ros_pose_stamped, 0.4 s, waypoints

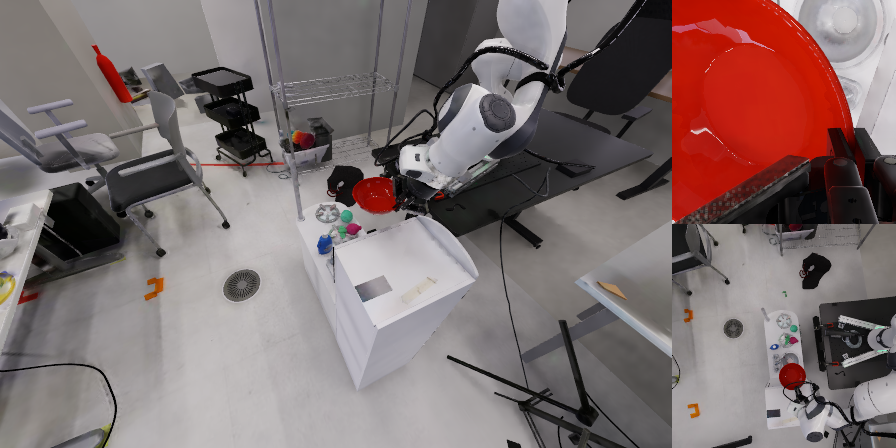R 555 263 467, 11 -39 -91, -28 87 -40, 6. Camera 911 675 951, -25 -63 -73, -93 37 0
pose: {position: {x: 0.5553, y: 0.2629, z: 0.4669}, orientation: {x: -0.152, y: 0.967, z: -0.205, w: 0.025}}
gripper: {position: 0.0060}

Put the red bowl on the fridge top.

pose: {position: {x: 0.5340, y: 0.4235, z: 0.4674}, orientation: {x: -0.173, y: 0.960, z: -0.218, w: 0.031}}
gripper: {position: 0.0000}
